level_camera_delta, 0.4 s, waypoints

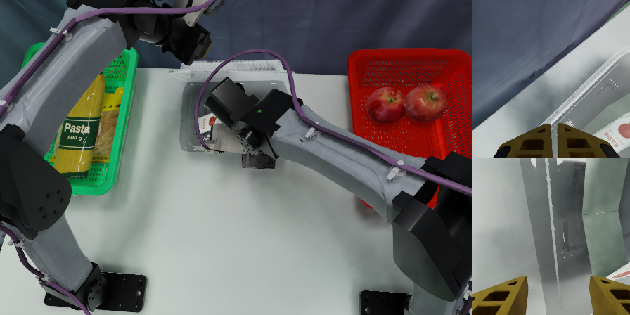R 23 653 249, 3 97 26, 7 -26 96, 41. L -90 537 419, 41 83 38, 73 -4 -69, 0. Camera 725, -4 95 32, 100 4 0

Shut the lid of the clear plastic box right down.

R500484492498498499490 L497478444509502496500
